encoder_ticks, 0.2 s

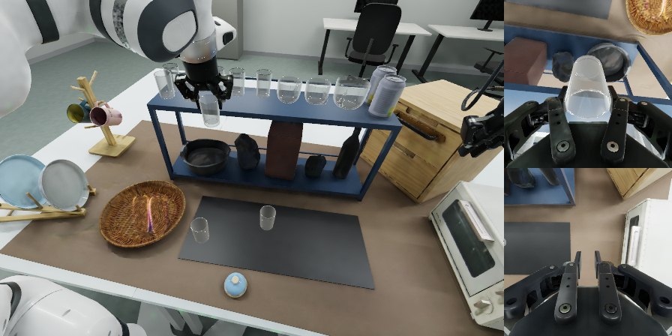R joints 6 -31 -4 -120 -2 103 1, 438 -373 404, 26 2 -97, 5 -100 0, 22. L joints -10 -19 -12 -110 8 110 -32, 508 246 403, 36 6 -93, -20 98 -1, 54. Camera -36 26 700, 72 13 -68, 19 -98 2
2113,1699,2006,681,2027,3223,2063,22,1935,1834,1915,791,2134,3299,1686,54

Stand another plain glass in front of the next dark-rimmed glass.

2113,1699,2006,681,2027,3223,2063,22,1947,1948,1932,946,2135,3247,1749,13
